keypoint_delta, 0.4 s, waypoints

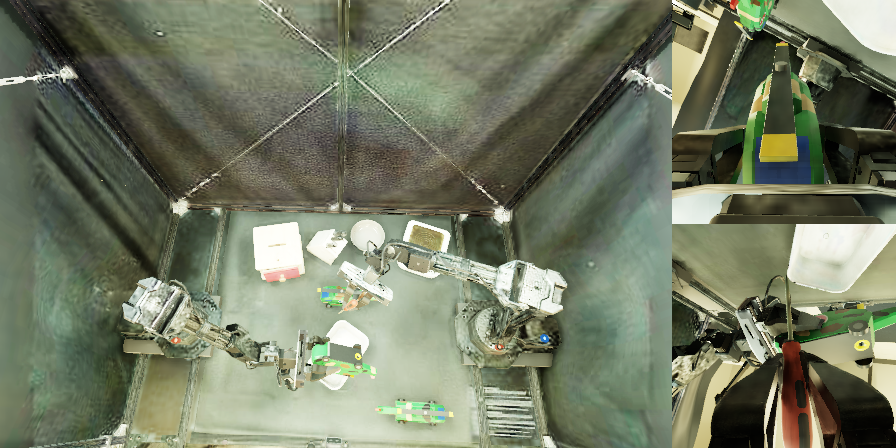R 34 999 238, -48 73 -48, 85 25 -47, 13. L 1 1064 112, 99 10 -5, 0 44 90, 52. Camera 1244, 0 90 43, 100 0 0

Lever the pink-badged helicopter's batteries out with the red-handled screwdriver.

R540496473494469469468455475 L500500500500481462500518538
